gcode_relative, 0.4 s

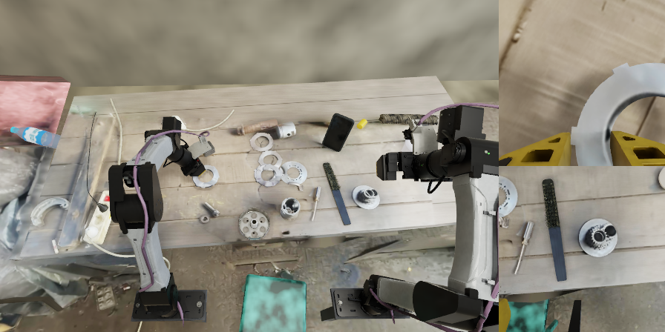R 270 -332 312, 46 0 -89, 0 -100 0, 94. L 444 233 58, 18 -39 -90, -85 -52 5, 23. Camera -83 47 898, 53 1 -85, -1 -100 -1

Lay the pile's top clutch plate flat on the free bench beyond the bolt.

T1 G91 G1 X0.0 Y0.0 Z0.0 A0.0 B0.0 C0.0 S94.4
T2 G91 G1 X0.0 Y2.7 Z-25.8 A0.0 B-0.3 C0.8 S0.0
